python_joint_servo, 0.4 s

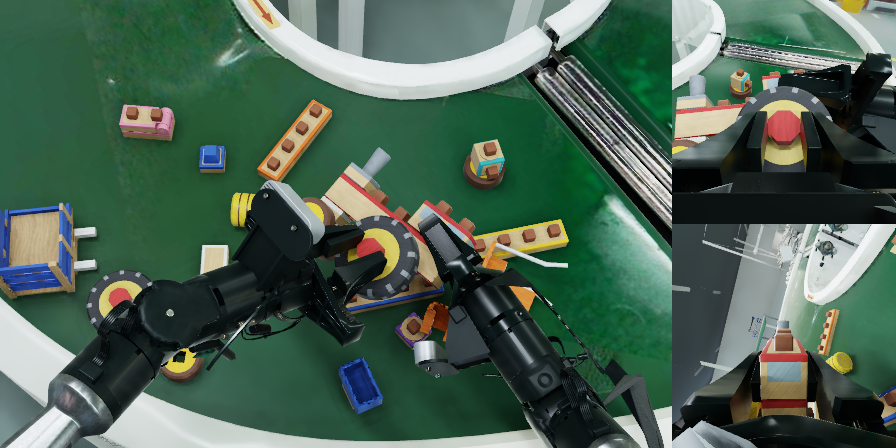R joints 30 105 -52 -15 -43 -96, 423 1 171, 75 65 -7, 16 -29 -94, 31. L joints -22 82 -58 -67 25 66, 363 62 224, 63 -66 -41, -67 -73 15, 24. Camera 10 22 1019, 42 9 -90, 20 -98 0
right.servo_j([0.528, 1.831, -0.911, -0.268, -0.758, -1.672])
right.gripper.move(0.031)
left.servo_j([-0.389, 1.436, -1.021, -1.177, 0.430, 1.158])
left.gripper.move(0.024)

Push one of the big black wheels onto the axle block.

right.servo_j([0.544, 1.804, -0.919, -0.275, -0.804, -1.653])
right.gripper.move(0.000)
left.servo_j([-0.424, 1.463, -0.982, -1.153, 0.407, 1.153])
left.gripper.move(0.000)
